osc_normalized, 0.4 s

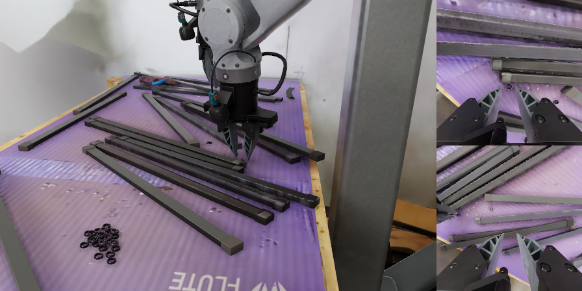R 305 -145 116, 0 0 -100, 55 -83 0, 24. L 218 16 20, -7 -16 -98, 91 -42 0, 25. Camera 138 737 314, 16 -92 -36, -98 -18 0

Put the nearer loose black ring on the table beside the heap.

[0.000, 0.000, 0.000, 0.000, 0.000, 0.000, 0.43, 0.004, 0.010, -0.026, 0.000, 0.000, 0.000, 0.43]
